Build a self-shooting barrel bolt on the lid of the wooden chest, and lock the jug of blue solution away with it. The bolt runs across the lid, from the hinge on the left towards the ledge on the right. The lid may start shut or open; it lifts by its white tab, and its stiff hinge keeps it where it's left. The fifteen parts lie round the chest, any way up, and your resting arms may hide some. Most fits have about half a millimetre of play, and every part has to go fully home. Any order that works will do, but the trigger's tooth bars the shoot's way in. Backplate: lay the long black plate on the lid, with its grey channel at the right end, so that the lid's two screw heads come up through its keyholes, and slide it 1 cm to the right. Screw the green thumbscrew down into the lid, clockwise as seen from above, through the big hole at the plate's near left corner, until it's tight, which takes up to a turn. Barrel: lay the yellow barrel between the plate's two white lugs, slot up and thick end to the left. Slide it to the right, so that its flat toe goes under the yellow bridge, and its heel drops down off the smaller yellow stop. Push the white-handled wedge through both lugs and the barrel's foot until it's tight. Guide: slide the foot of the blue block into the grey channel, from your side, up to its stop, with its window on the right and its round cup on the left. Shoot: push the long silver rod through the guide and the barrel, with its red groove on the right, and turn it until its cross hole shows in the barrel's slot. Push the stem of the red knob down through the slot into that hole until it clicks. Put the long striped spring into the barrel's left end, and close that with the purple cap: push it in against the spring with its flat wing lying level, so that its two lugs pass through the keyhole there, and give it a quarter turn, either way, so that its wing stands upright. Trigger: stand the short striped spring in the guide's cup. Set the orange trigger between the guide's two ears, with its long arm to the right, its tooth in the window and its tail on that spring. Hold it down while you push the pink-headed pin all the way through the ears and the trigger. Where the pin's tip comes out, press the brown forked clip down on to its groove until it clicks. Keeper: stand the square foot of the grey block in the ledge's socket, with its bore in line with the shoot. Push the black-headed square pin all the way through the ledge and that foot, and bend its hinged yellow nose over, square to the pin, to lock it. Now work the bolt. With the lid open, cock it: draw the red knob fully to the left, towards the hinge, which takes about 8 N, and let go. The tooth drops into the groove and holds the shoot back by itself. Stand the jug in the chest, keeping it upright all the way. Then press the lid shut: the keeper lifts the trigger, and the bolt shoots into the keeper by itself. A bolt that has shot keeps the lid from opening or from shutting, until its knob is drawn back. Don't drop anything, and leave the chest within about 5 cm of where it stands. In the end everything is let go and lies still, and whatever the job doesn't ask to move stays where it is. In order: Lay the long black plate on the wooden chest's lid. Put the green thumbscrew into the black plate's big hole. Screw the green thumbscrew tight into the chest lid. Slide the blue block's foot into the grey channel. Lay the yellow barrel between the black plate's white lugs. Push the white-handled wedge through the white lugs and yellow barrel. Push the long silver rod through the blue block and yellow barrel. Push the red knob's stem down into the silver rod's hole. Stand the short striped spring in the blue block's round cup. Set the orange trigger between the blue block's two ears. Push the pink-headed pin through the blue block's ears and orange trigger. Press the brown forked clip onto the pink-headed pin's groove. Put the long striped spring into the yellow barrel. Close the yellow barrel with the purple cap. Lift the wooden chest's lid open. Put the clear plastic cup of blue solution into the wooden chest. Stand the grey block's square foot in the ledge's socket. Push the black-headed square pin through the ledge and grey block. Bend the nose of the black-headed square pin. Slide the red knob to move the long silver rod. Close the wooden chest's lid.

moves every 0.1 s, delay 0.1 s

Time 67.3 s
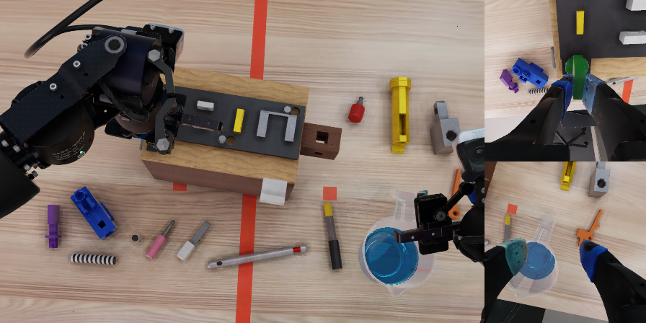C576 R557664280495587549599497516047e565635203 L473670298501600499593499464008e434614262

L501504501501538499493
L501504501501538499493
L501502501501538500493
L502501500501539500493
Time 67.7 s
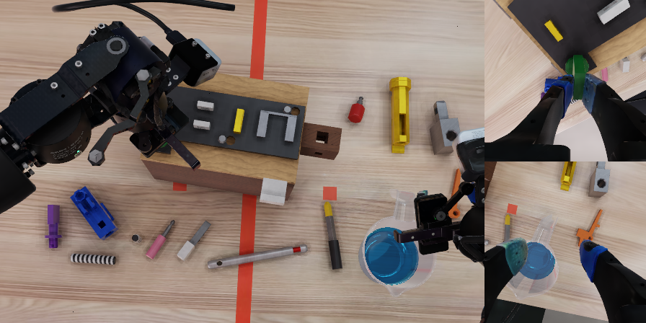C576 R557664280495587549599497516047e565635203 L473671298501600499559498419008e433613263

L503501500500539499493
L502502500500538499493e501501500
L502502500500538499493e501502500
L503502499500521499493
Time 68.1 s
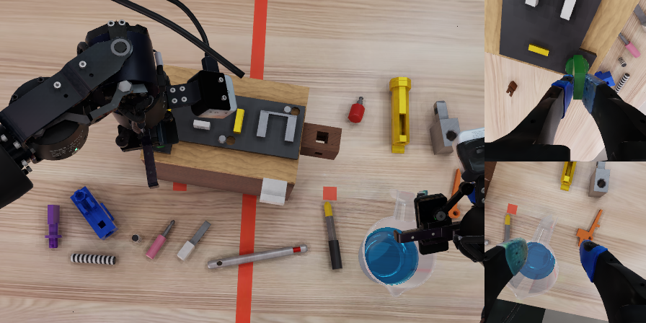C576 R557664280495587549599497516047e565635203 L473671299501600499503499400008e433612263

L503504498500504500493
L503505498
L503505498
L500500500
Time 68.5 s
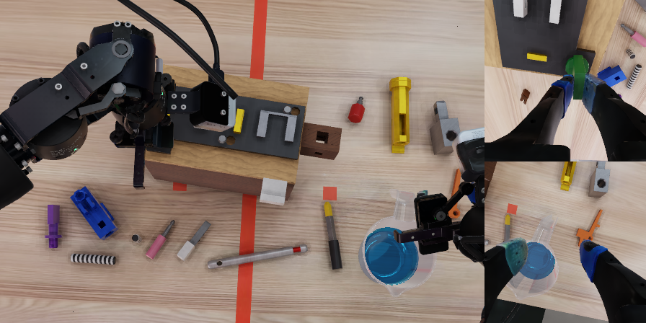C576 R557664280495587549599497516047e565635203 L473671299501600499499499400008e433612263

L500500500
hold
L501502499
L501502499
L501502498
L500502499
hold
hold
L500500500500500500530
L500500500500500500530
L499500499499499501522
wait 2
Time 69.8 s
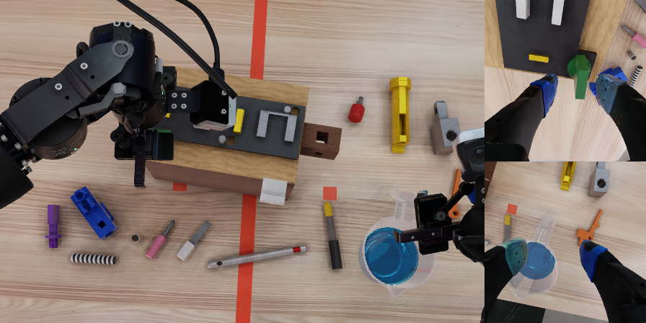C576 R557664280495587549599497516047e565635203 L473671299501600499500499400037e433612263

hold
hold
L500500499500479500500
L500500500500458500500
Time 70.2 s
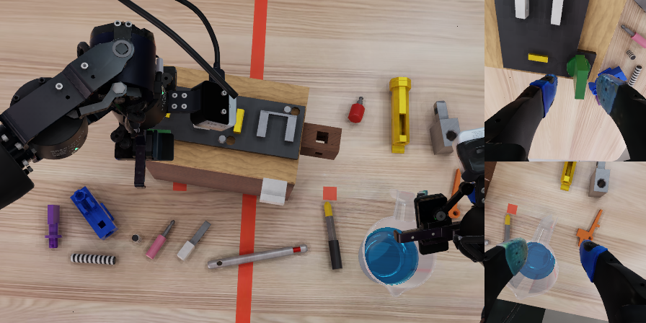C576 R557664280495587549599497516047e565635203 L473671300501600500514500401037e434612263

L500501499499453500500
L501502497499453500500
L502502497499453499500
L501502497499453499500
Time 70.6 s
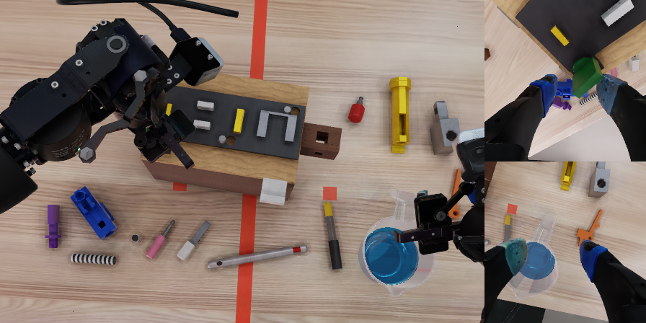C576 R557664280495587549599497516047e565635203 L472671299500600500577500436037e434614262

L501501499500453500500
L501501498500453500500
L502500499500474500500
L503498499500495500500
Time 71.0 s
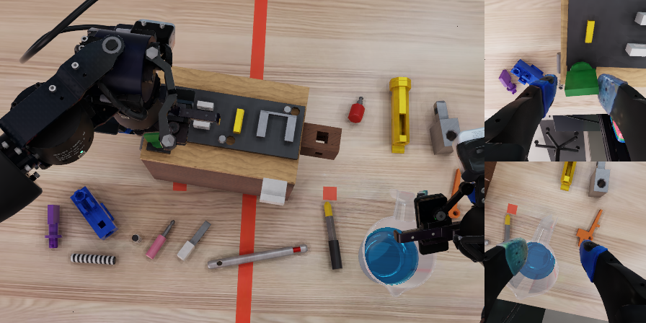C576 R557664280495587549599497516047e565635203 L472671299500600501600500490037e434616262

L503498499500501500463e499494503
L501499500500501500463e498494502
L499499501500500500472
L499499500500500500472
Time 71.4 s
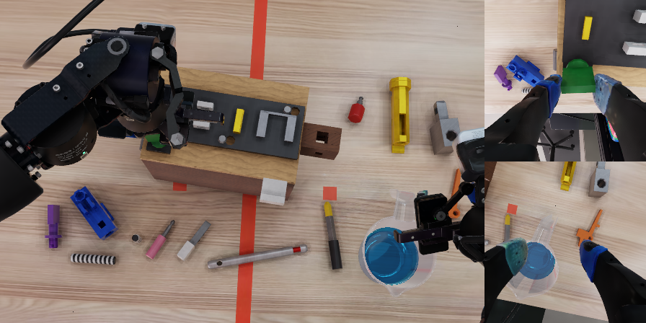C576 R557664280495587549599497516047e565635203 L473671299500600500599500489029e434615262

L500499500500500500472
hold
hold
hold
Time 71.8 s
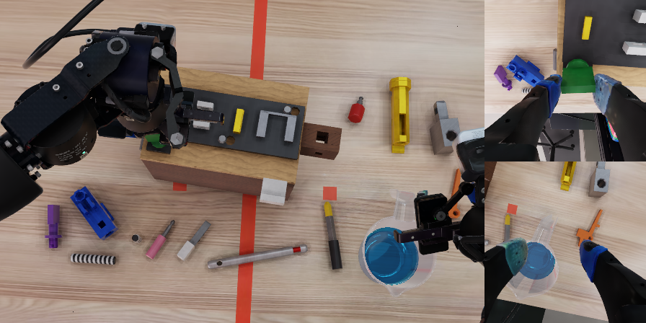C576 R557664280495587549599497516047e565635203 L473671299500600500599500489029e434615262

hold
L499499500500517500490
L499501500500534500490
L499502501501538500490
L499503501500538500490
L499503500500538500490
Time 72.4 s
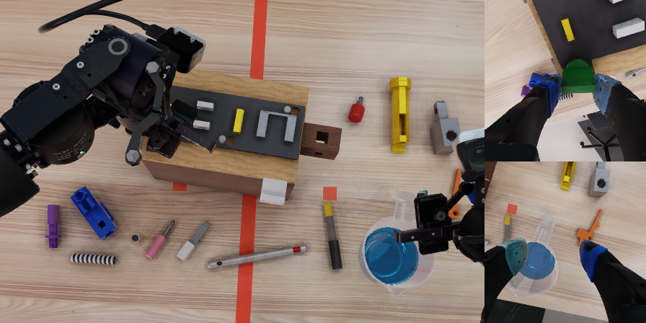C576 R557664280495587549599497516047e565635203 L473671299501600500579499439029e434614263

L500502500500537500490
L499502499500537501490
L499502499500538501490
L500502500500539500490e501502499
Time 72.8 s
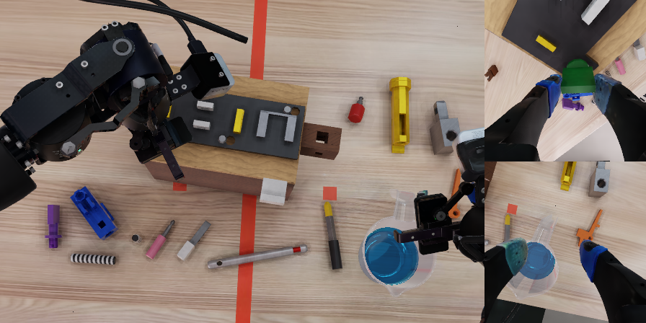C576 R557664280495587549599497516047e565635203 L474671299501600500533499406029e434612263

L499501500500538500490e500502499
L500501500500521500490
L500503499500505500490
L500504499
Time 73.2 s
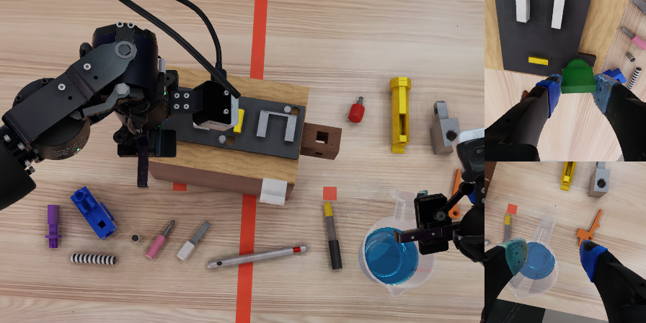C576 R557664280495587549599497516047e565635203 L474672299502600499500499400029e434612263

L500504499
L500500500
L500500500
hold
L500502499
L500502499
L500502498
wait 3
L500500500500500500514
L500500500500500500509
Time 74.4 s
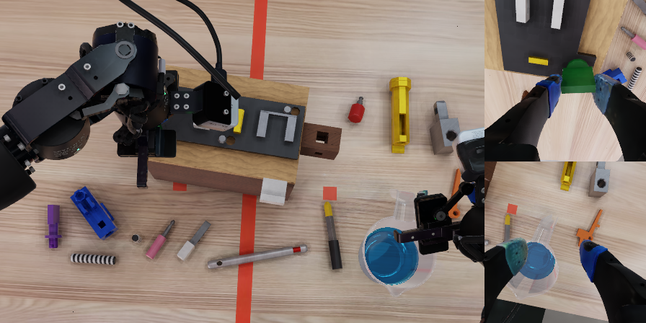C576 R557664280495587549599497516047e565635203 L474672299502600499500499400030e434612263

L500500500500500500507
hold
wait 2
L500500500500479500500
L500500500500458500500
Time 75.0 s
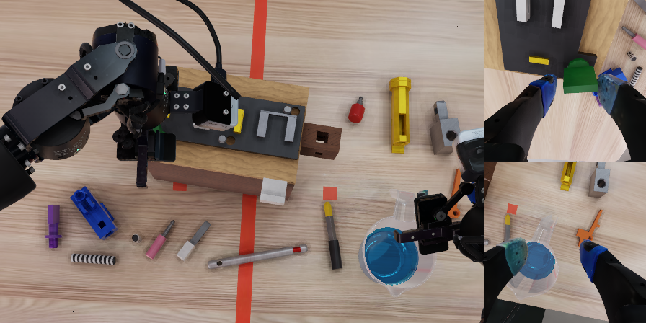C576 R557664280495587549599497516047e565635203 L473672299501600500507500400037e434612263

L501500498499453499500
L502501498499453499500
L503501499499453499500
L503501498499453499500
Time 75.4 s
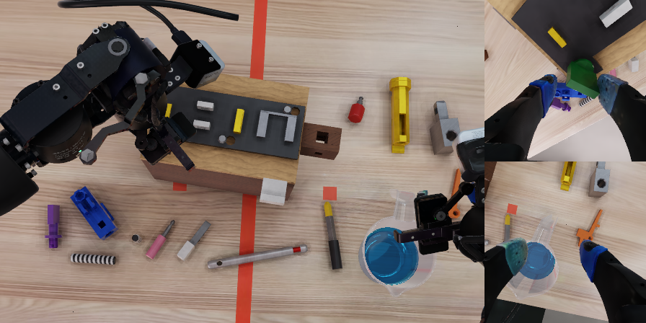C576 R557664280495587549599497516047e565635203 L473672300501600501570500428037e434614262

L503500498499453499500
L502501498499453499500
L502499499499474499500
L501498498499495499500
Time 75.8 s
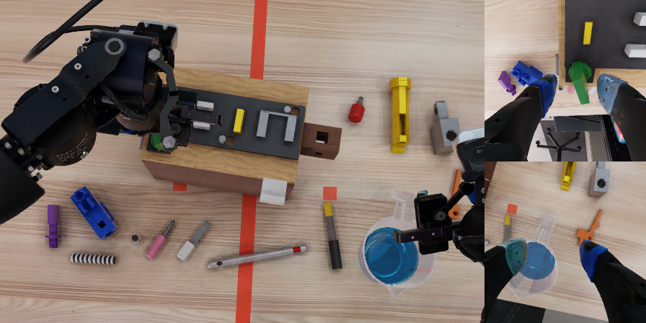C576 R557664280495587549599497516047e565635203 L473672299500600501599500489037e435617261

L501498499500500500463
L501499500500500500463e498494502
L501499501500500500477e499494503
L499498502500500500493
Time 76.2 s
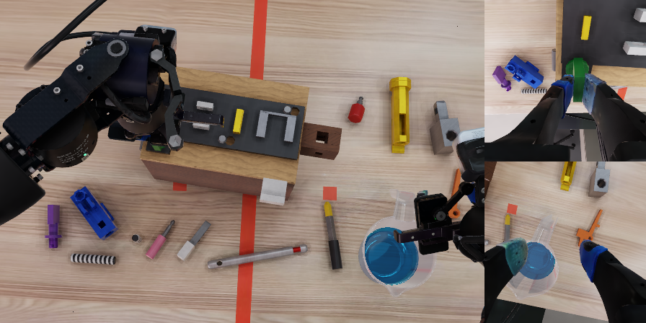C576 R557664280495587549599497516047e565635203 L473672298500600500599500488008e435616262

L499498501501500500493
L500498502501499500493
hold
hold
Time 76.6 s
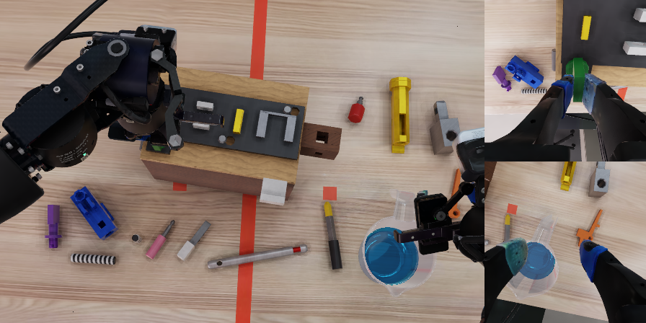C576 R557664280495587549599497516047e565635203 L473672298500600500599500488008e434616262

L500499501
hold
hold
hold
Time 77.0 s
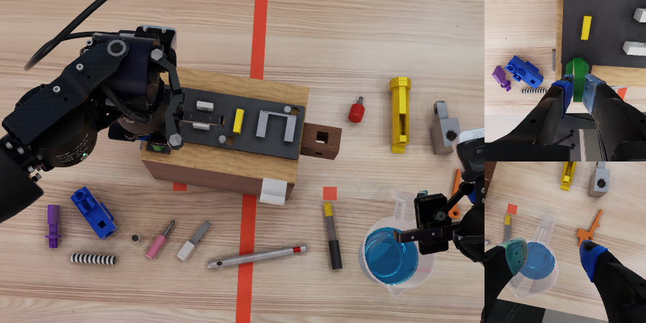C576 R557664280495587549599497516047e565635203 L473672298501600500599499489008e434616262

hold
L500499501500517499493
L500501501500534499493
L499502501501538500493
L500500500500500500493
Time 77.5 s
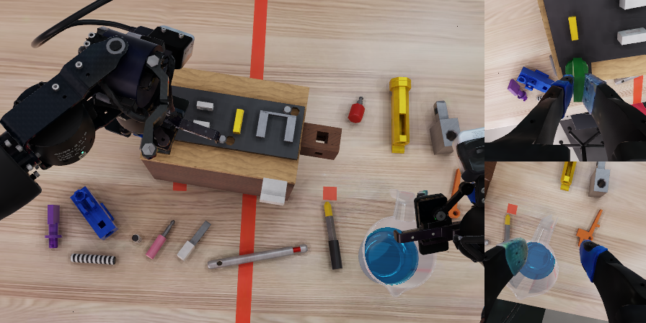C576 R557664280495587549599497516047e565635203 L473672298502600499589498454010e434615262

L500500500500500500491
L501501501501510499492
L500501500500506500492
L500501500500503501492
